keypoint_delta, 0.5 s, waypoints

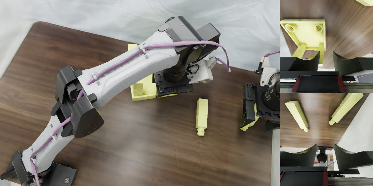R 319 552 125, -3 100 -6, 99 2 -17, 62. L 58 574 246, 3 100 2, 16 1 -99, 47. Camera 683, 0 93 37, 100 0 0

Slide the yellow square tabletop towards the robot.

R499507504504500496496499498 L499508507492500501495502492
